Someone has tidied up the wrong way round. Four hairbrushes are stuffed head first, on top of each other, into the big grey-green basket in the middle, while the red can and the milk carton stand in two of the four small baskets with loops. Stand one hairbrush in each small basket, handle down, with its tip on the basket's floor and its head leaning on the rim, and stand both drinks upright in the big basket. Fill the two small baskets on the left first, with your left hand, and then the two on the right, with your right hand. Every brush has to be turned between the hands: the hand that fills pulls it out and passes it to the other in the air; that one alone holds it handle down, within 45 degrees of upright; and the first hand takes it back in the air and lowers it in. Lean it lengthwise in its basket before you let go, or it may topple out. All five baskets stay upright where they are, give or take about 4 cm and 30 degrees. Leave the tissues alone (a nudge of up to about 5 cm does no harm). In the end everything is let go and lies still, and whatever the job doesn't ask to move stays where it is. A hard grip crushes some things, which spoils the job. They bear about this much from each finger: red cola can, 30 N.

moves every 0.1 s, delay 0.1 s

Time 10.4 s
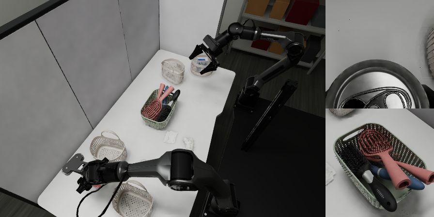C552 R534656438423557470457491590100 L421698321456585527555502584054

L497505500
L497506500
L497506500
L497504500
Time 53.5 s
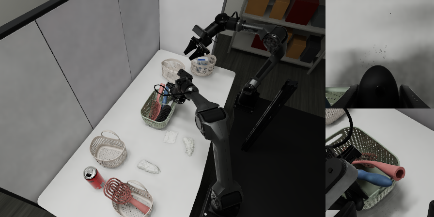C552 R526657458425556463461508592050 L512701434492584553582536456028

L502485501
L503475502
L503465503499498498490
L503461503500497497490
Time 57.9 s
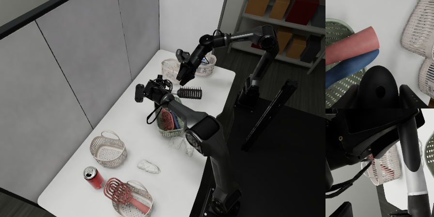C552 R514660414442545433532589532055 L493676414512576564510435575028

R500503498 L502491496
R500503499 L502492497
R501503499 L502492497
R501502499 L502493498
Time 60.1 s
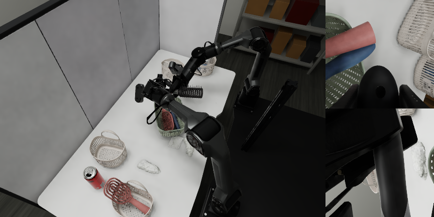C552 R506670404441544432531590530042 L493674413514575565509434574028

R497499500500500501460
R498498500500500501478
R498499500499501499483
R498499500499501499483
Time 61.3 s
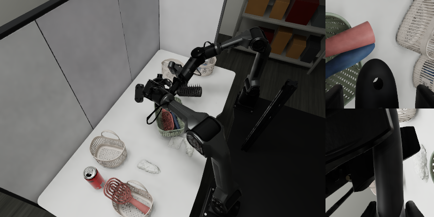C552 R505669404441544432532590530018 L493674413514575565509434574052

L498497495
L498492491
L496481482500498499500
L496470475500496499500
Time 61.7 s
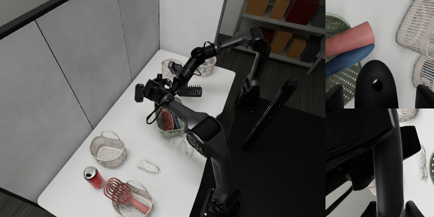C552 R505669404441544432531590531018 L493673413514575565509434574052

R499500500499500499490 L494463470500492498500
R498500500498501497490 L494462470499488497500
R498500500498501497490 L496471475499489496500
R494500499496502493490 L497471477499486494500
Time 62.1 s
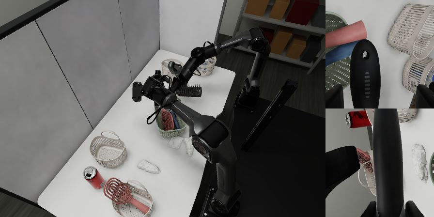C552 R505669405441544432532590530018 L491660405508573567501432574052

R492501498495503490490 L497468477500482494500
R494501498495502491490 L498475481500485495500
R492502497494503488490 L498472480501483495524
R489503497493504485490 L497470478501482494524
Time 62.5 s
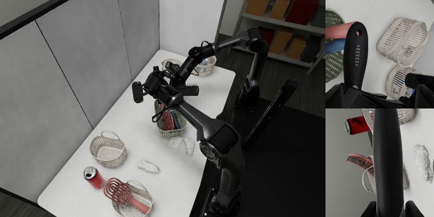C552 R502669405442545432540588524018 L491650400501572569487432572064

R491503497494504487490 L497477482501485495512
R490504498493505486490 L497473480502483494500
R488505497493505484490 L498469478504481494500
R491504498494504487490 L498475482503485495500
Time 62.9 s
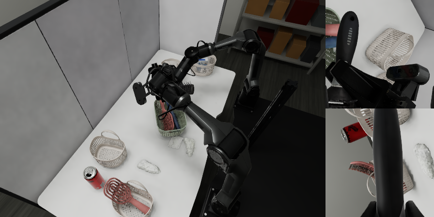C552 R497670404444548433554583515018 L491641395492571570470431566076

R491505499494506485490 L499472479504484495500
R489506499494507484490 L499470477505482494500
R491505499495505487490 L499476481504485495500
R490507500496507486490 L501483483503486495500
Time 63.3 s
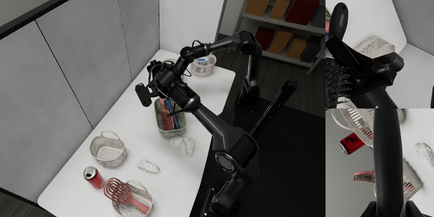C552 R493671404447552433567574504018 L491632390484568572455430556076

R488508500495508484490 L503489484502487494500
R485509501494511482490 L507506489498490492500
R485509502494511481490 L510521495495493490500
R491508502496508486490 L509522498495497493500
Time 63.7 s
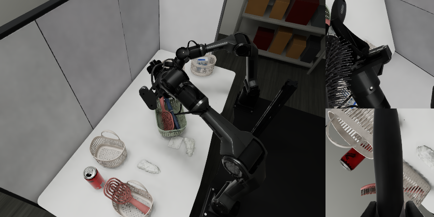C552 R487674404449557436578562492018 L493632387481569570444434551076

R495506501498506490490 L508523500494499494500
R497505501499504493490 L507521501495500496500
R496503501499504494490 L507521502495501496500
R497503501499503494490 L505522502495501496500
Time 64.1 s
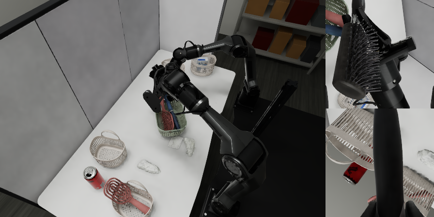C552 R485675405450560438583554486018 L496638388486574566442440554076

R498503501499502495490 L503519502495501496500
R499502500499502496490 L502516501496500497500
R499502500499502497490 L502514500496500497500
R499502500500502497490 L503514499496500497500
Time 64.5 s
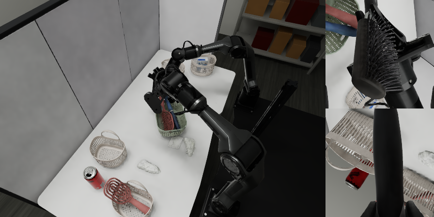C552 R484676405451561438584551483018 L497641389488576564441443557076

R499502501500502497490 L503514500496500497500
R499502501500502497490 L504515499496500497500
R499501501 L503513499496500498500
L502510498497500498500
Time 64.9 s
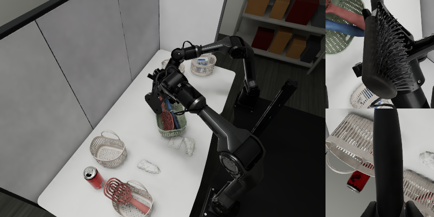C552 R484676405451562439585549481018 L498644389490577563441445559076

L500508498
L500507498
L500507498
L500506498
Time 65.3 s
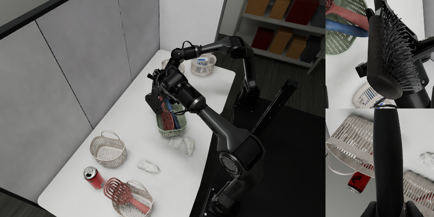C552 R484676405451562439585549481018 L498644389490578562441445559076

L500505498
L500503498
L500502498
hold
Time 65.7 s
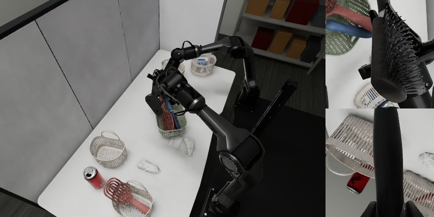C552 R484676405451563439586548481018 L498645389491578561440446560076

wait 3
R499500500499501500490
R498500499499503501490
R495500498497507503490
R493501497496511504490
R489498497494516506490
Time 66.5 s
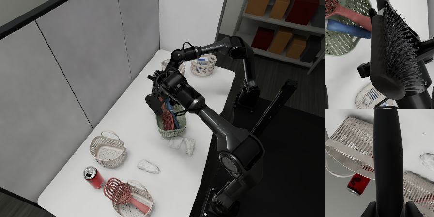C552 R483679404449562440585547476018 L498646389491579561440447560076

R487493498494519509490
R487491499494519509490 L498500501500498500500
R488491500494517509490 L496501502500495499500
R491492502496513507490 L489503504501489498500
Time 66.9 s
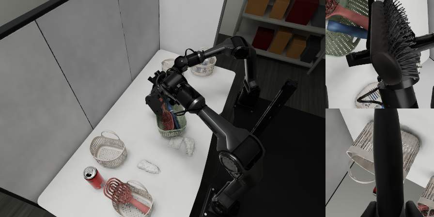C552 R479679402434554447575551458018 L498646389490579560439447559076

R494493502497510506490 L484504507501484497500
R496492503499507504490 L480505511502481497500
R498493503500504503490 L479505512502480498500
R500493504500502502490 L481505514503483499500
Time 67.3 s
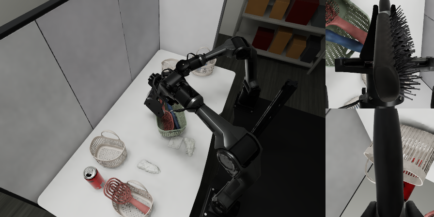C552 R478679402429551451570552452018 L492650390483581556426452547076

R501493504 L484505515503488500500
R501493504 L488503513503493501500
R501493504 L492502513503497501500
R500495504 L495501512503499502500
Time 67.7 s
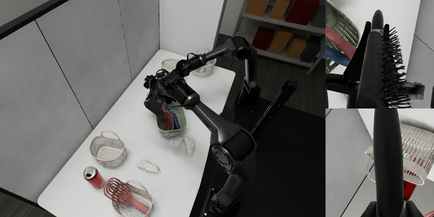C552 R478678402428550451570553451018 L488653393478581554420453538076

R500498503 L496501512503500502500
L497501512503500502500
L497501510
L498502510
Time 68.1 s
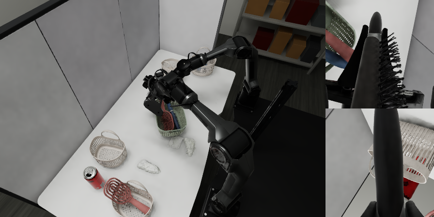C552 R478677402428550452569553451018 L487655395477580555420452537076

L498502510
L498501508
L499500506
L500498505501500502460
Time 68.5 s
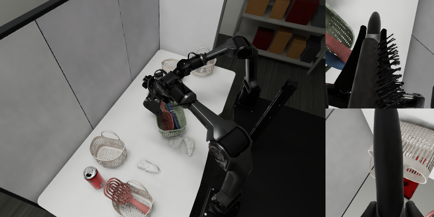C552 R478677402428550452569553451018 L487656396477580555420452537076

L500497505501500502460
L500497505502500501460
L500497505502501501460
L500497504502500501462
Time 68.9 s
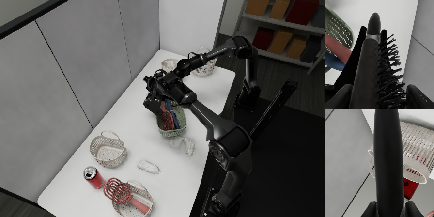C552 R478677402428550452569553451018 L487656396477580555420452537038

L499497504502500501462
L500497503501500501462
L500498502
L500498502
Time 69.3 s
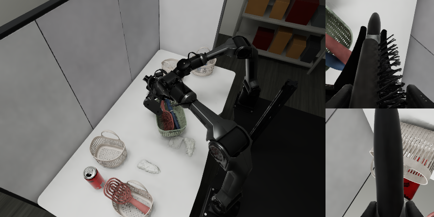C552 R478677403427549453568554451018 L487656397476580555421451537038

L500498502
L500498501
L500498501
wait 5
R500500499500500500533
R500500499500500500533
R500500499500500500526
R500500500501500501507 L501502498
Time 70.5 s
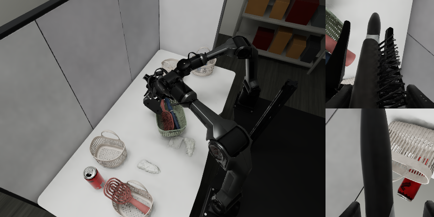C552 R478677403427549453569553450049 L486655398475579556421450536038

L501503497
L501503497
L501503497
R504497503 L501502498
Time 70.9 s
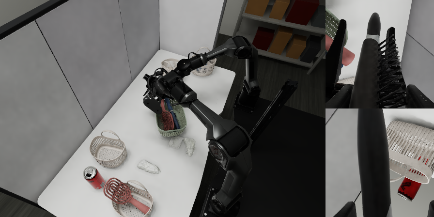C552 R478677403427549453568553450050 L486655398475579556421450536038

R509494506 L501502498
R516488512502499501500 L499501498499502501490
R522484517503498502500 L497498498499503503490
R524481520507496504500 L493495498498506507490
